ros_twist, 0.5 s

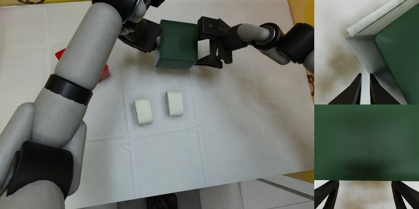R 471 -88 89, 8 61 -79, 99 -14 -1, 70. L 491 39 99, -4 -46 -88, -59 -70 40, 10. Camera 262 121 627, 12 -14 -98, -12 -98 13

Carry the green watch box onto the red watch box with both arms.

right_twist: {linear: {x: 0.011, y: 0.164, z: 0.054}, angular: {x: 0.00, y: -0.01, z: 0.13}}
right_gripper: {position: 0.070}
left_twist: {linear: {x: -0.002, y: 0.168, z: 0.049}, angular: {x: 0.00, y: 0.01, z: 0.13}}
left_gripper: {position: 0.012}
